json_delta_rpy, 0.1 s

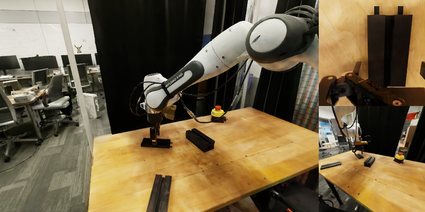R 698 119 28, -2 0 -100, -73 68 1, 85. Camera 94 485 488, 78 -51 -35, -56 -83 -4

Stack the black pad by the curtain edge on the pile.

{"arm": {"position": {"x": -0.2, "y": 0.0, "z": -2.4}}}
